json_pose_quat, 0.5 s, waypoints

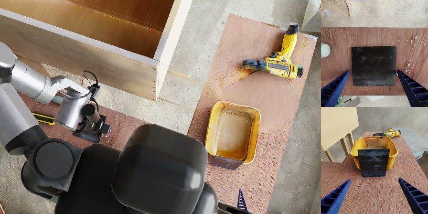R 120 -222 76, 95 13 -28, 13 -99 1, 103. L 166 271 12, 0 0 -100, 2 -100 0, 103. Camera 37 -37 1374, 20 7 -98, 34 -94 0
{"right": {"position": [0.120, -0.222, 0.076], "rotation": [0.037, -0.797, -0.057, -0.600], "gripper": 0.103}, "left": {"position": [0.166, 0.271, 0.012], "rotation": [0.000, 1.000, 0.012, 0.001], "gripper": 0.103}}

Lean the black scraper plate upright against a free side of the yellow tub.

{"right": {"rotation": [0.039, -0.797, -0.057, -0.601]}, "left": {"position": [0.166, 0.270, 0.015], "rotation": [0.001, 1.000, 0.011, 0.000], "gripper": 0.070}}
